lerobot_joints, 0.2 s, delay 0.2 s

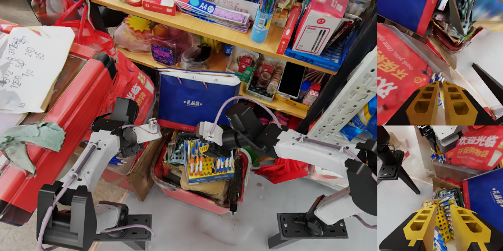R joints 47 88 53 -9 -23 -30, 228 37 142, 15 76 -63, 99 -11 11, 24. L joints -11 71 47 -47 0 59, 256 264 103, 32 -5 -95, -89 -35 -28, 5. Camera -158 87 959, 49 0 -87, -1 -100 0
{"right_j1.pos": 47.2, "right_j2.pos": 87.9, "right_j3.pos": 52.6, "right_j4.pos": -8.7, "right_j5.pos": -23.3, "right_j6.pos": -29.7, "right_grip.pos": 25, "left_j1.pos": -10.8, "left_j2.pos": 70.7, "left_j3.pos": 46.7, "left_j4.pos": -47.1, "left_j5.pos": 0.1, "left_j6.pos": 59.4, "left_grip.pos": 6}

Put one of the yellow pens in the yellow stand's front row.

{"right_j1.pos": 54.4, "right_j2.pos": 84.0, "right_j3.pos": 33.4, "right_j4.pos": 36.9, "right_j5.pos": -11.3, "right_j6.pos": -5.5, "right_grip.pos": 25, "left_j1.pos": -7.6, "left_j2.pos": 86.2, "left_j3.pos": 67.2, "left_j4.pos": -65.1, "left_j5.pos": 13.1, "left_j6.pos": -1.8, "left_grip.pos": 1}
